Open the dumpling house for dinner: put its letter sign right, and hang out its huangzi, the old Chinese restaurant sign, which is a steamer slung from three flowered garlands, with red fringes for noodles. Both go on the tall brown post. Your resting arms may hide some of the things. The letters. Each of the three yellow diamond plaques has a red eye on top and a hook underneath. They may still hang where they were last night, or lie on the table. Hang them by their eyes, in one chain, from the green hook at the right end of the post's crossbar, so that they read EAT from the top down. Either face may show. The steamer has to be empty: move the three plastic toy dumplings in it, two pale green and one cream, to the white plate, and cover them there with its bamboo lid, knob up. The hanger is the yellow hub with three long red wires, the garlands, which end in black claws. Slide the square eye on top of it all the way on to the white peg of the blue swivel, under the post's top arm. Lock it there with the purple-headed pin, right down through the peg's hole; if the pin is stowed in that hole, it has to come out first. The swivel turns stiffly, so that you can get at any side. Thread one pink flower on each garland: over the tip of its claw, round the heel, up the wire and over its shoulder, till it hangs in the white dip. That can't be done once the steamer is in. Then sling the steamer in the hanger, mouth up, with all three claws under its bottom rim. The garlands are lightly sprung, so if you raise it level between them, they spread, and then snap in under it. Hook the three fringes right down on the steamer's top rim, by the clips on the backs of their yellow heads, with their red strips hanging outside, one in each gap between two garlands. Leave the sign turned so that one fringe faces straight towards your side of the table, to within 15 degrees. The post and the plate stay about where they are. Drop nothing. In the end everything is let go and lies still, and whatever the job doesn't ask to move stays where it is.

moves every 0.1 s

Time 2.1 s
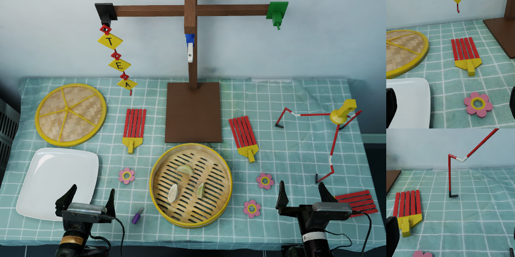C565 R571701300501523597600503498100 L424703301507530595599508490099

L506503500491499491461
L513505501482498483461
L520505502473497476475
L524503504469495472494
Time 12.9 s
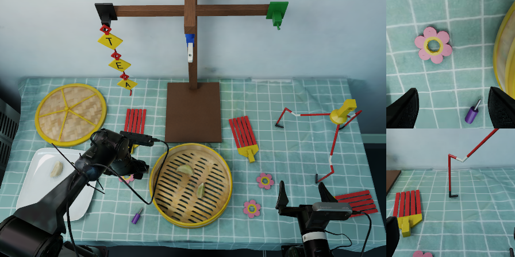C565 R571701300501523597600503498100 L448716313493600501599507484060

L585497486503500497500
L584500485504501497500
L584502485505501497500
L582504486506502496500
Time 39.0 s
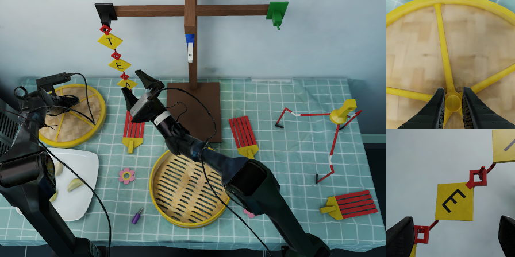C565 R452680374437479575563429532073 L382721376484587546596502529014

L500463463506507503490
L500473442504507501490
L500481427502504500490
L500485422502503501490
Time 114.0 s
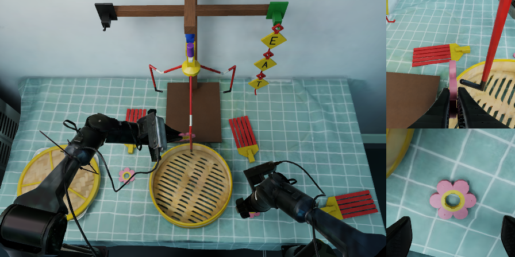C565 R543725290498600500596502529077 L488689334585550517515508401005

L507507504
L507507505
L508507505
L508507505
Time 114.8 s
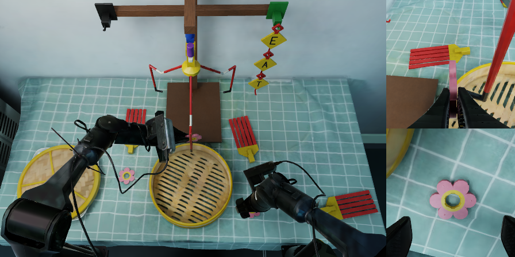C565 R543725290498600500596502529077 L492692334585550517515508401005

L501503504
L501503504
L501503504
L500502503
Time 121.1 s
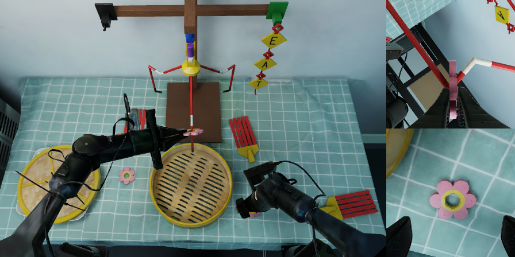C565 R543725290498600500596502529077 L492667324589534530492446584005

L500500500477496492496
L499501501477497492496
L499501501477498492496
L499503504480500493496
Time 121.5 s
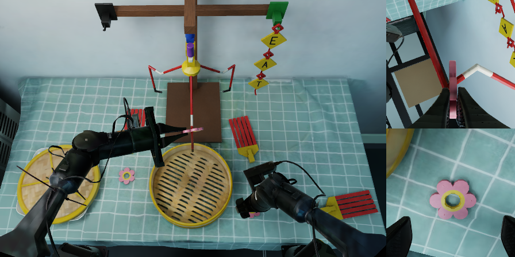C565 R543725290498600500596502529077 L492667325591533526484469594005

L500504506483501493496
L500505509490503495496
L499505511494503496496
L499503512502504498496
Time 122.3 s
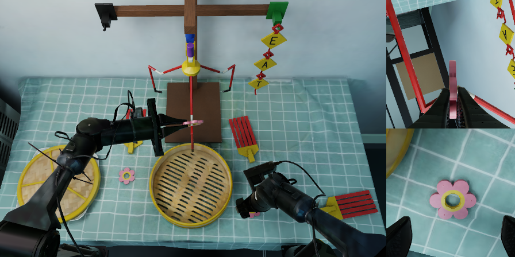C565 R543725290498600500596502529077 L492670331593530521488472595005

L499498505513504501496
L499501502508503501496
L500504500503502500496
L499505499
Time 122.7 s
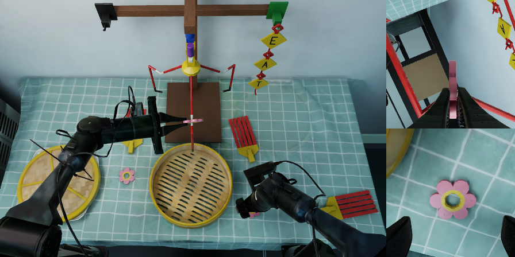C565 R543725290498600500596502529077 L492671333593529521490463592005

L499504498
L499503497
L499503497
L499503497
L499503497
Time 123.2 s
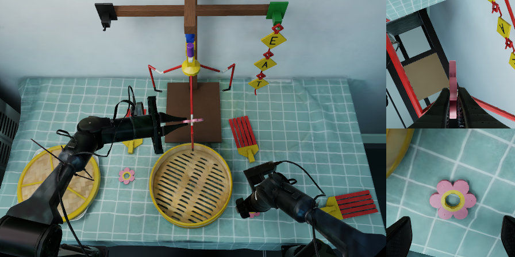C565 R543725290498600500596502529077 L492671333594528521490463592005

L499503498
L500503498
L500503498
L500502499
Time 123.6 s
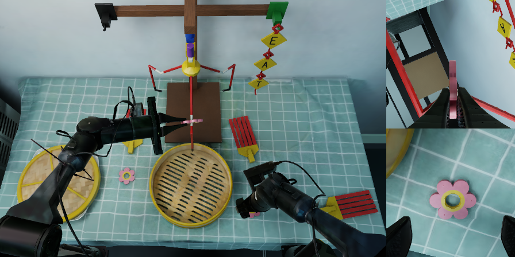C565 R543725290498600500596502529077 L492671333594528521490463592005

L500502499
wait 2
R498511502501500501496
R496521504501500502500
R496520504
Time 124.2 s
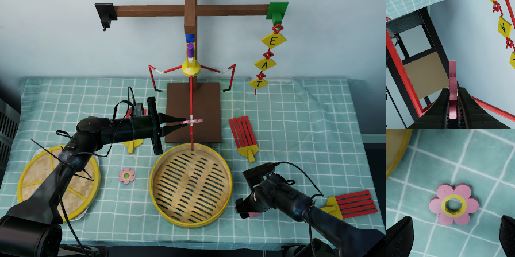C565 R542729290497600500596502529074 L492671333594528521490463592005

R497518502
R499516499
R500514498500501500500
R500512499
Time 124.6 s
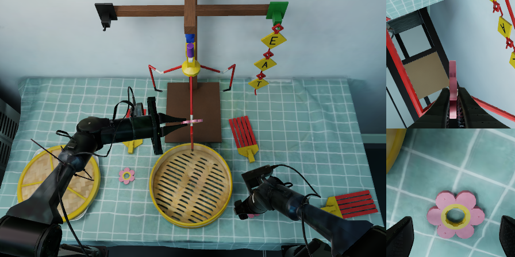C565 R542734290497600501596503529074 L492671333594528521490463592005

R499510500
R499510501
R500509500
R500509499499500500500
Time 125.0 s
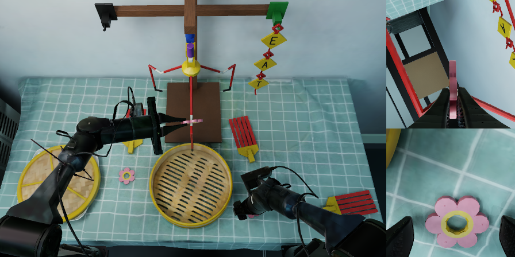C565 R542737290497600500596503528074 L492671333594528521490463592005

R501509499
R501508499
R500505499
R500503499
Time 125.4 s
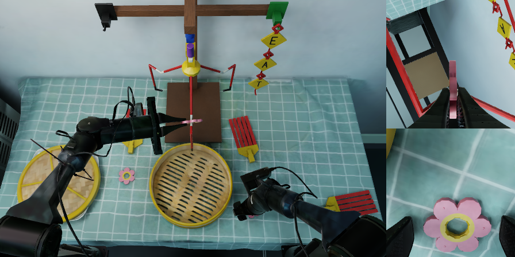C565 R542739290497600500596503528074 L491671333594528521490463592005

R500503500
R500503500
R500503499
R500503499
R500503500
R500503500
R500502499
R500502499
R500503500
R500503500
R500502499
R500502499500500500472 L500500500500500500526
R500503499500500500472 L500500500500500500526
R502503499499500499484 L500499500500500500518
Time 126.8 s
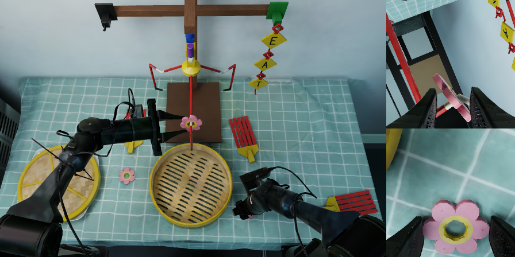C565 R541739290496600501596503529056 L491673332593530520492464593028

R503502498499500499490 L501493502
R503502498499500499490 L501492502
R503502498499500499490 L501492502
R503502498 L501492502
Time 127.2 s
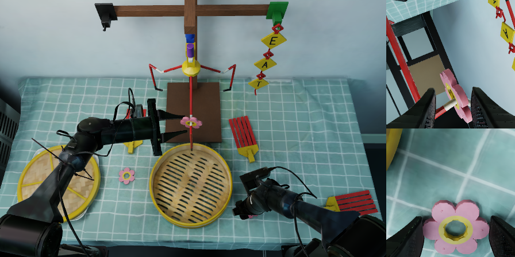C565 R541739290496600501596503529056 L491673332593530520492464593029

R503502498 L489491497
R503502498 L478490491500501499500
R505490495497500498490 L469493492501498503500
R507477493496500497490 L465500495502495508500
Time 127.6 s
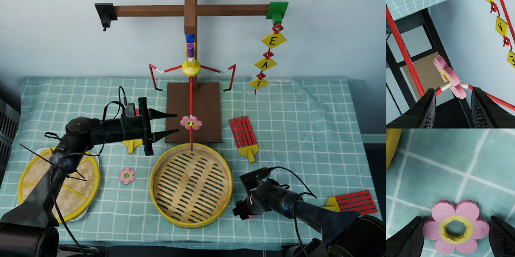C565 R542738289497600500596503529056 L485670332593529522491462592029

R503464498499511502490 L474508493508491519500
R495455507503521508490 L484514489514490529500
R488453516506531514490 L494517485521492535500
R485454520506537518490 L500519483525496537500
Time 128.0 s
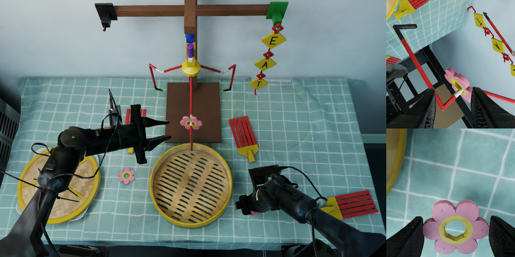C565 R542727291490599504599509508056 L481673327580550534499445583029

R482456523504540520490 L504519484528501535500
R479458525502540522490 L506519485530505533500
R474461527499540524490 L507517488532509531500
R470464529498539525490 L508516488533513529500
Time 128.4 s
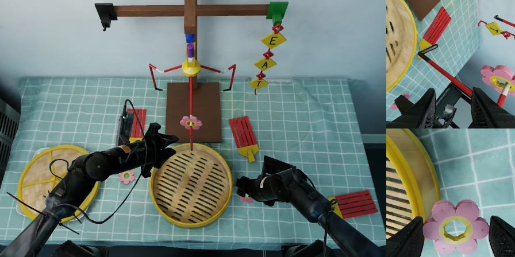C565 R535717298473595513589530465056 L484679321563563545530426560029

R466466530495537526490 L510514490534516527500
R464468532493536527490 L513513490535518524500
R463470532490535528490 L521513490535517516500
R462471532489534528490 L529512489535517508500
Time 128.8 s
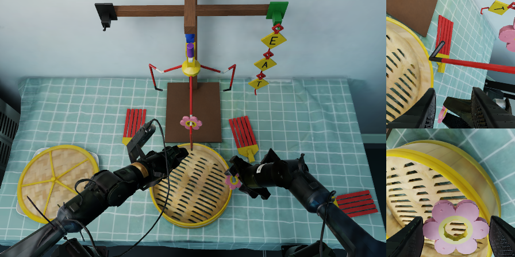C565 R524710306455587519557545431056 L488686317558560554559422523029

R466473528489528525490 L536519486530516499500
R470475525491523521490 L540526483525516494500
R481481516495514514490 L534532483520517497500
R489486510498507508490 L528532483517519502500
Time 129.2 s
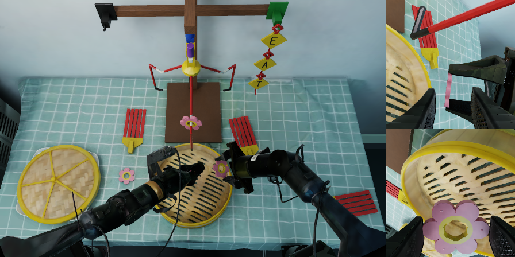C565 R516706312444580523530545416056 L499696312569546556559420493029

R495489505501502504490 L517519488512514503500
R496490504502501503490 L510508492507508501500
R497490504 L505500497504503499500
R497490504 L503499498503502499500
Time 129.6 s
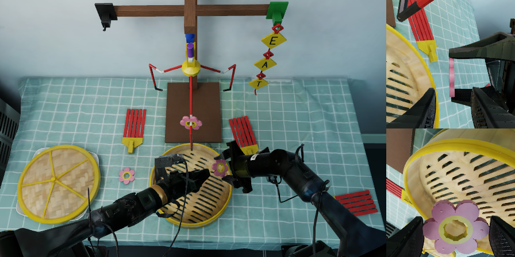C565 R516705313443579523528545415056 L502699310573544553560422482029

R498491503 L502500499
R499493502
R499495501
R500497500
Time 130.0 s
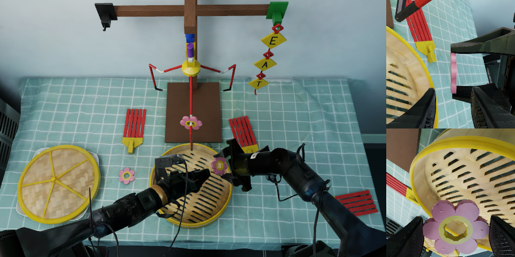C565 R515704314442578525526547416056 L503699310573543553559422481029

hold
hold
hold
hold
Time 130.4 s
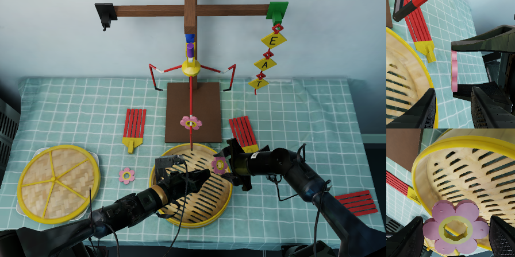C565 R515703314442578525527547416056 L503699310573542553559422480029

hold
L506502503
L511504506
L514503508501500499500
L514499509
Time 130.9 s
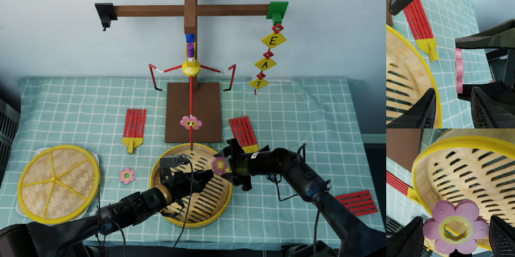C565 R515703314442578525527547416056 L505702311573544552561423479029

L512497509501499497500
L511498508
L507497506
L507497506
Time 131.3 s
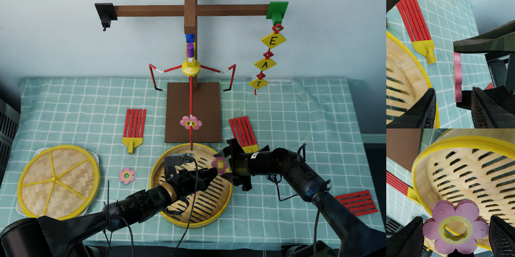C565 R515703314442578525527547416056 L508703312574543552560423479029

L507497507
L508498507
L507498507
L505496505
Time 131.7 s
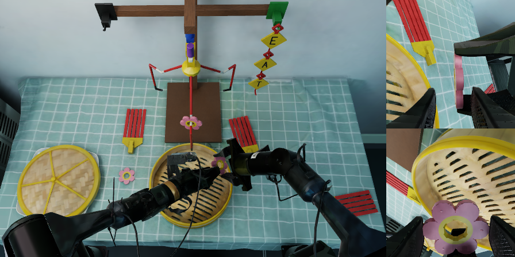C565 R515703314442578525527547416056 L510704313574543552560423479029

L503495504
L502494503
L502495503
L502495503
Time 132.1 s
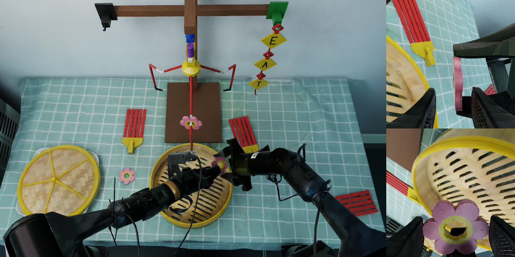C565 R515703314442578525527547416056 L510703314574542553560423479029

L502495503
L501497502
hold
hold
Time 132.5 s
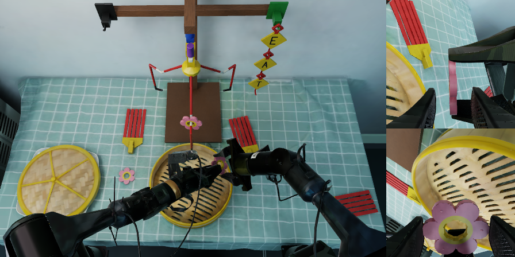C565 R515703314442578525527547416056 L511702314574541553559422479029

L499500500500499501471
L500500500500499501471
L500500500500500501484
hold
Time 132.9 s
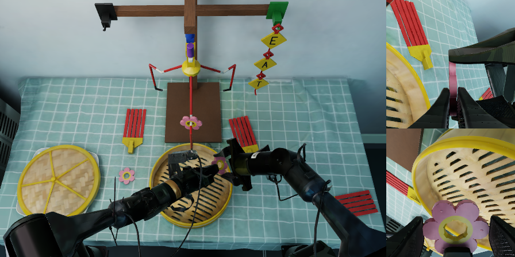C565 R515703314442578525527547416056 L511702314573541554559422479005

hold
hold
hold
hold
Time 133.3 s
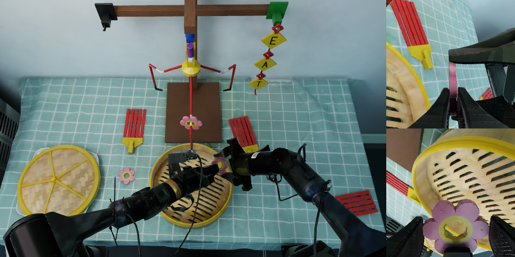C565 R515703314442578525526547416056 L511702314573542554559422479005

hold
hold
R499500499500499500523
R499500499500500500523
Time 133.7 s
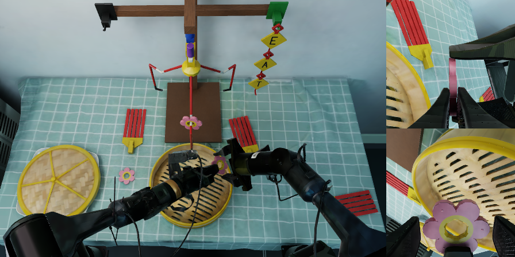C565 R515703314442578525526547416069 L511703314573542553560422479005

R499500500500500500515
hold
hold
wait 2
L490494493
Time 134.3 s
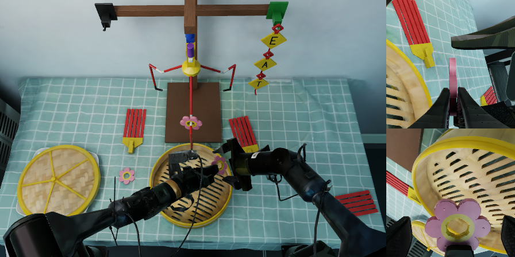C565 R515703314442578525526547416077 L510703314573543553560423479005

L480490487
R506494495498499499500 L465487485508501501496
R511487490497498499500 L454487487516503502496
R515481492499499499500 L440490498524500505496
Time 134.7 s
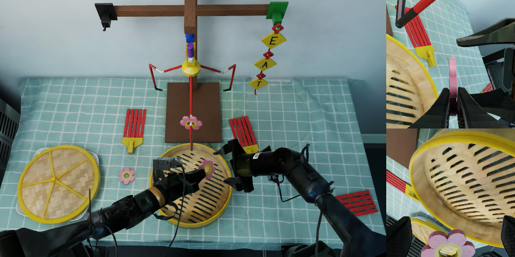C565 R516701312442578523527545415077 L499698310574537556560425471005

R517479498502500499500 L431491509529496506496
R512486502 L436490530533492510496
R507492502 L445488546534489512496
R504497502 L456485561535490516496
